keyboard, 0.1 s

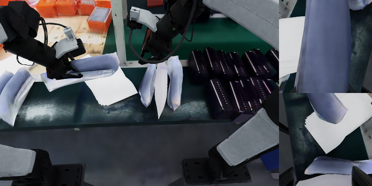R 17 323 372, -54 83 10, 15 -2 99, 67. L -203 394 362, 51 82 25, 39 5 -92, 37. Camera 571, 1 82 57, 100 -1 0

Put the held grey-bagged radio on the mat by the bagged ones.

R> d1 f2 s2 L> d16 r5 w1 e5 x37
